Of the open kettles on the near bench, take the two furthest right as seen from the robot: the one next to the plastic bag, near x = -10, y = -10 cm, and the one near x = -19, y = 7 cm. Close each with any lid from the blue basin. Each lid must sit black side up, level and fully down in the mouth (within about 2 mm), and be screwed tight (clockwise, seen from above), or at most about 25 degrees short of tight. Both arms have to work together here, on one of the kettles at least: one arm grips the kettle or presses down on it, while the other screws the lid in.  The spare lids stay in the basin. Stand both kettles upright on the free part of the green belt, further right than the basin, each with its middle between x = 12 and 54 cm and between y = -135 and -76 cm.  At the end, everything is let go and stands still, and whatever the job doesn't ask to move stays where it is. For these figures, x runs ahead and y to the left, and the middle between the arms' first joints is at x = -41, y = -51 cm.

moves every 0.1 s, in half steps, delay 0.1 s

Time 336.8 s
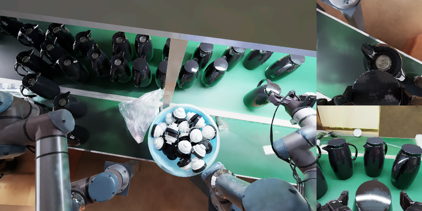C574 R650690323505562578600501493088 L380691283501600499406500466078

L473498480502482502490
L486500490500490502490
L493500495
hold
hold
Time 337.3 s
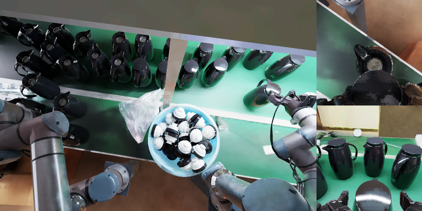C574 R650690323505562578600501493088 L376690279500600500410500456078

hold
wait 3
R478494503500496500500
R420476507500486500500
R333454508500470500500
R233432498500452500500
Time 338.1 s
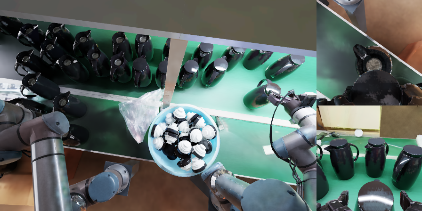C574 R646689323503562579600501495088 L376690279499600500411499455078

R263440496500458500500
R193430469500444500500
R265448469500458500500
R197440430500444500500
R267456439500456500500
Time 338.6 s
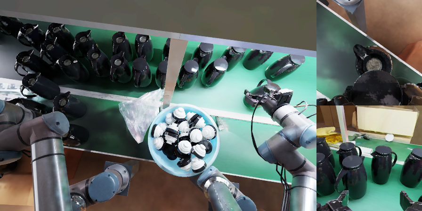C574 R608679322485562577598500519088 L376690279499600500410499455078

R201452389500442500500
R271466408498454500500
R218464355500440500500
R287474381500454500500
R249476330500444500500
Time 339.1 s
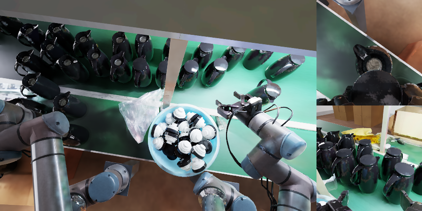C574 R569672308465562570590500544088 L376690279500600500410499456078

R313486363500458500500
R292490322500448500500
R349494362500462500500
R343498335500456500500
R357502333500456500500
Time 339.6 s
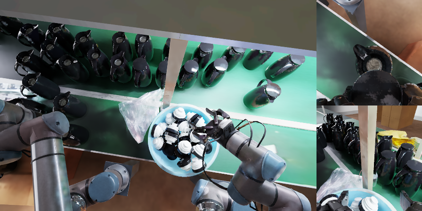C574 R538669285449561560576500565088 L376690279500600500410499456078

R379504350500462500500
R415506389500472500500
R450504430498484500500
R474504461498492500500
R487502482
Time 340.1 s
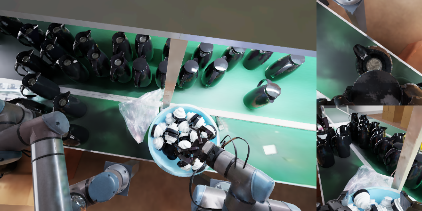C574 R522669266439561550564500577088 L376690279500600500410499456078

R495502491
R497502496
hold
hold
hold
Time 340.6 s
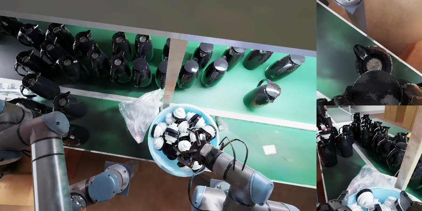C574 R521670264439562549563501578088 L376690279500600500410499455078

R500498502
R495492507500498498500
R484482516500494498500
R471470526499490496500
R455460541497488494500
R435456554497486494500
R411456569497484492500
R380460582497482492500
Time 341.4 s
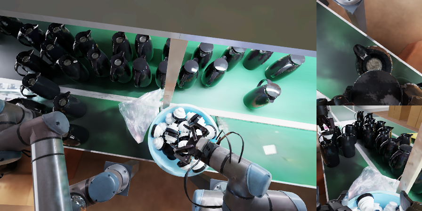C574 R516666269438564545559501581088 L376690279500600500410499455078

R347470591499480494500
R309486594499480494500
R272506589501478496500
R236528574502480498500
R287530551502484500500
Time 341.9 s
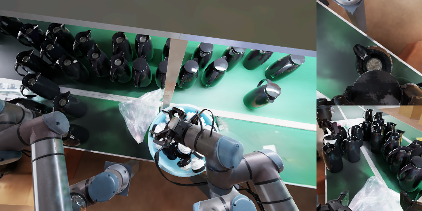C574 R492662282436567538550500586088 L376690279500600500410499455078

R264548532502484502500
R244568506502484502500
R294558499502488502500
R268576477503488504500
R255594452503488506500
